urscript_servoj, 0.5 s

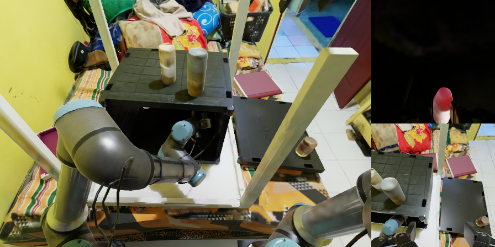R joints -48 -89 -25 -136 72 -142, 389 -240 751, 45 -1 -89, 2 -100 2, 73. L joints 39 -58 114 -190 -71 -136, 612 -93 100, 68 -30 -67, -73 -18 -65, 29. Camera -27 -7 907, 62 -1 -79, -1 -100 1
servoj([-0.8317, -1.5499, -0.4324, -2.3770, 1.2623, -2.4783]) # right
rq_move(44) # right
servoj([0.6889, -1.0190, 1.9828, -3.3182, -1.2327, -2.3773]) # left
rq_move(172) # left

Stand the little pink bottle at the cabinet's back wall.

servoj([0.8994, -0.6427, 1.4512, -3.3067, -1.6338, -3.0029]) # left
rq_move(255) # left
